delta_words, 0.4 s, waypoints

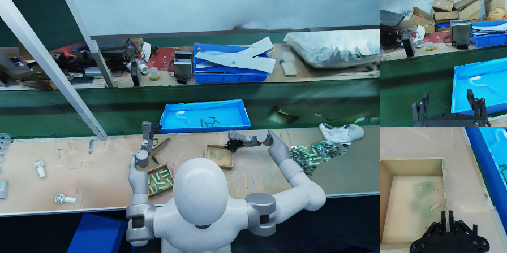R 220 1279 559, -71 69 14, 10 -10 99, 5. L -217 1184 660, 8 25 96, 100 1 -9, 70. Camera 1332, 0 88 48, 100 0 0

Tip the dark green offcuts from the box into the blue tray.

R up 1 near 1 tipaway 0 open 27 L left 14 up 7 near 10 tipaway 1 cw 3 tipright 1
